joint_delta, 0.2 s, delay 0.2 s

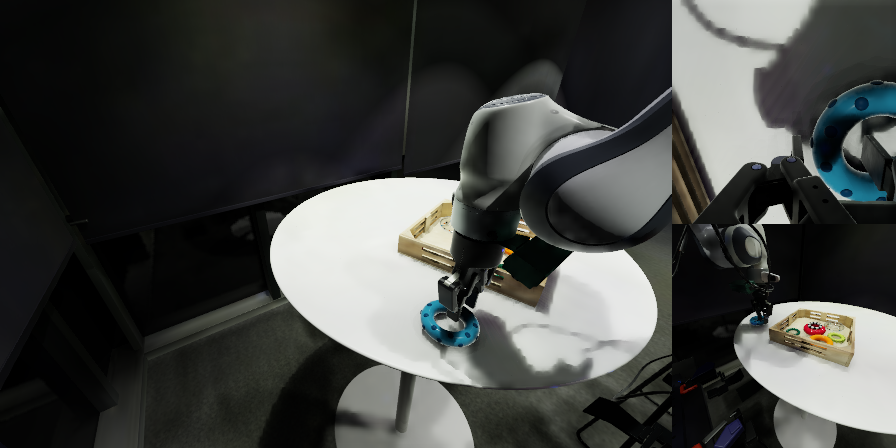R joints 17 18 5 -133 -4 149 21, 484 192 26, -1 0 -100, -8 100 0, 49. Camera 279 552 403, 77 -42 -48, -49 -87 -4

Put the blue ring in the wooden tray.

R503509496501491510502499
